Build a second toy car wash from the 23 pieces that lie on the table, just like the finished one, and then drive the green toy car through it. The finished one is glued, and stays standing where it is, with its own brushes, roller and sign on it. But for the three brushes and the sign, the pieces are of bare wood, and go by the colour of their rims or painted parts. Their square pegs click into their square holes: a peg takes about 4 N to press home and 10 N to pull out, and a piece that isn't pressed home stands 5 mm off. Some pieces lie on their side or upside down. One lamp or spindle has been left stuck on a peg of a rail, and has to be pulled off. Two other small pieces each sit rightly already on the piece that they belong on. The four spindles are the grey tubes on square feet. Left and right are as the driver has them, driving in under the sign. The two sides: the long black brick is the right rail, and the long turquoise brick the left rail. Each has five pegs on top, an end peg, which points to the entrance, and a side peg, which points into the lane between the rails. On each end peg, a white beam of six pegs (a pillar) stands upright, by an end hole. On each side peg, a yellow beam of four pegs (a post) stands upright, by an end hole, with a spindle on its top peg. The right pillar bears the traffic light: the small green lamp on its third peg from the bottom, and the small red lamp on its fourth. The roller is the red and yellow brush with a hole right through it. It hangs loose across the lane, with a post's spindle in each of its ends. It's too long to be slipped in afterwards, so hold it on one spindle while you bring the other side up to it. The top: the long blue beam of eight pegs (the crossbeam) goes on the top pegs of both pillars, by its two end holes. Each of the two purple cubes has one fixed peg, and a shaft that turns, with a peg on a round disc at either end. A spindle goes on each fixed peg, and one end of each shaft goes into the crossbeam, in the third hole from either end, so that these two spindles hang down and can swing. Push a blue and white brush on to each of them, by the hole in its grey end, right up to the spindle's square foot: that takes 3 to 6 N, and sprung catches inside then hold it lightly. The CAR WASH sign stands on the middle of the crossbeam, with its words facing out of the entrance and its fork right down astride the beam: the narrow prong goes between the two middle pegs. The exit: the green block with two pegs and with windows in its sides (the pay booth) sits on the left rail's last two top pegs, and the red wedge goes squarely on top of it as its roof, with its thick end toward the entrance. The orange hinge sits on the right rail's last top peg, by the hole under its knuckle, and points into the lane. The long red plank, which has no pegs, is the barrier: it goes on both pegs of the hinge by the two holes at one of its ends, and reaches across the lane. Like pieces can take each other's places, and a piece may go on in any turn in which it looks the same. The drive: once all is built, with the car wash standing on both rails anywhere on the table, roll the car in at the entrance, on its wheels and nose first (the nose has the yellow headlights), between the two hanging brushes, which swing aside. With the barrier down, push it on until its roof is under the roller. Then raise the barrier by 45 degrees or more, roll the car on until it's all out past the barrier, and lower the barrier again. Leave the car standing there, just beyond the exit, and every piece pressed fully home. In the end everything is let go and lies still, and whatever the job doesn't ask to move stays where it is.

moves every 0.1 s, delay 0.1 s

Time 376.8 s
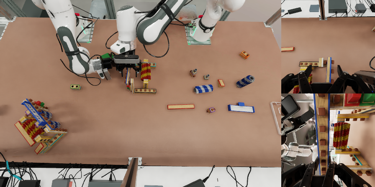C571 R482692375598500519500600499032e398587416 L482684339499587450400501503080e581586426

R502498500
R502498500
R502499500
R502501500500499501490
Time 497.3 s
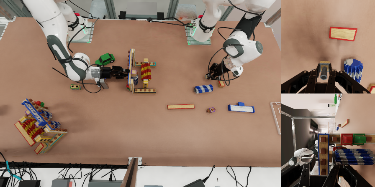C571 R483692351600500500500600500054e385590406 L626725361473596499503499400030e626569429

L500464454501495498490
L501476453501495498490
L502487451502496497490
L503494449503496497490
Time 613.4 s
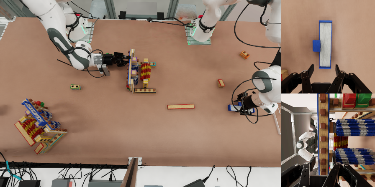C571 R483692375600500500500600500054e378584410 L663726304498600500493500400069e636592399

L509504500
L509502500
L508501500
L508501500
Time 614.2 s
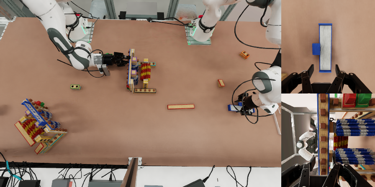C571 R483692375600500500500600500054e378584410 L665727304500600500492500400069e637593398

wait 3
L498507500
L498512500
L498516500
L498515500
L498513499
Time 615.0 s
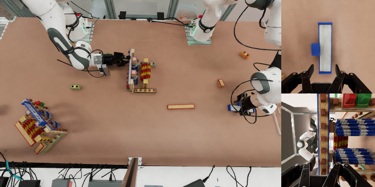C571 R483692375600500500500600500054e378584410 L665730304500600500491500400069e637595397

L499511499
L499509499
L499507499
L499508499
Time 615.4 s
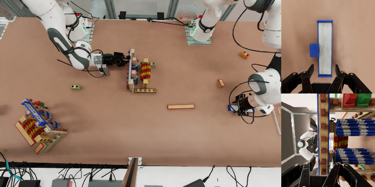C571 R483692375600500500500600500054e378584410 L665733304501600500491500400069e637597395

L498508499
L498506499
L498504499
L499502499
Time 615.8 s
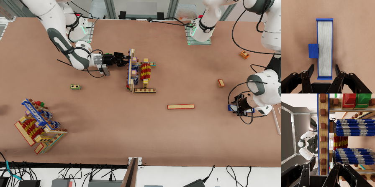C571 R483692375600500500500600500054e378584410 L665735304501600500491500400069e637598395

hold
hold
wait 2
L499500500500499501460
L498500500500499501460
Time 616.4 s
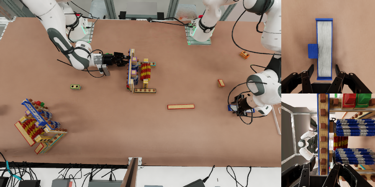C571 R483692375600500500500600500054e378584410 L665735304501600500491500400068e637598395

L498500500500499501460
L498500500500499501460
L498500500500499501460
L498500500500499501460
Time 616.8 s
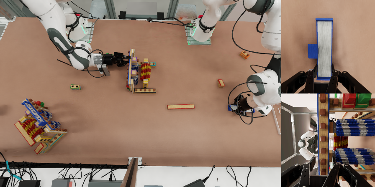C571 R483692375600500500500600500054e378584410 L665735303500600500492500400044e637598395

L498500500500500501460
hold
hold
hold
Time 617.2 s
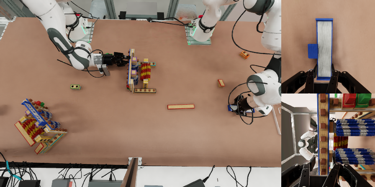C571 R483692375600500500500600500054e378584410 L665735303500600500492500400044e637598395

hold
R486500500501499502500 L498486501
R472499500501499503500 L498471502501502502490
R469498499502500503500 L498467502501502502490
R474490496504500506500 L491457507502505504490
R483482495505499509500 L483453512502508505490
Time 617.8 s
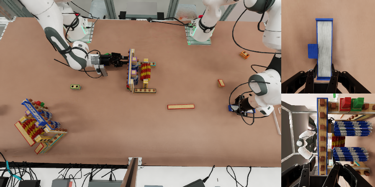C571 R477693374600504502496600500054e377581413 L664730302498600500490500401044e637596396

R490477494506497513500 L476450517502510507490
R494479496505498511500 L480460517502508505490
R499477496505498512500 L478463521502509506490
R503478497506498513500 L474465525502509506490
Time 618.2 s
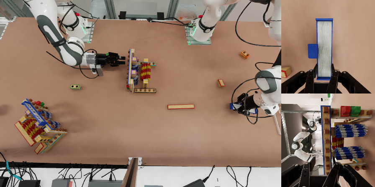C571 R474687371599515504485599504054e375575421 L657719303491600502480500402044e637590401

R505479497507497515500 L469464527501511507490
R506483498505498512500 L476470525501508505490
R507481494505498512500 L473472527501508505490
R508481492505498513500 L469475530501509506490
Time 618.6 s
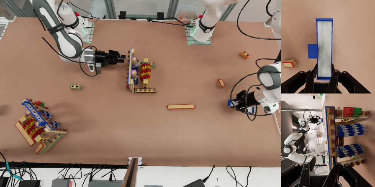C571 R475681371596528508472596508054e375570430 L648712306485599503471498404044e636585405

R508480489506498514500 L463476532501510507490
R509482490505499511500 L472480528501508505490
R510481490505499511475 L471481529501508505490
R509482491506499513475 L469482530501508506490
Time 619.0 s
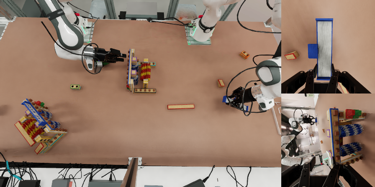C571 R476676368591540512459590511053e375567437 L638707311478597505462496408044e635582409

R509480489506499514475 L463483532501510507490
R510483490505500511492 L471485529500508505490
R511481489505500511500 L471484529500508505490
R510482490505500512500 L469483530500508506490
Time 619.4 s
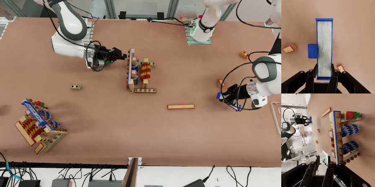C571 R477670366584552515446583514029e375566441 L627705315471596507453492412044e633579413

R510480488506500514500 L464482532499509507490
R510483489505501510500 L473485529500507505490
R511482489505501511500 L472485530499508504490
R510483490505500512500 L470484530499508505490
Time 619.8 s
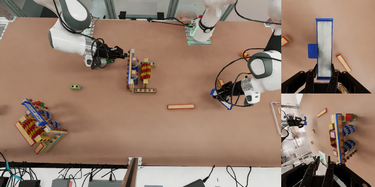C571 R477664363575564518434573517029e376566443 L614701320464593508446486417044e632576416

R510481489505500514500 L465483532499509506490
R511483490505500510500 L473485528499507505490
R512482491506500510500 L472485529499508505490
R511483492506500512500 L471485530498508505490
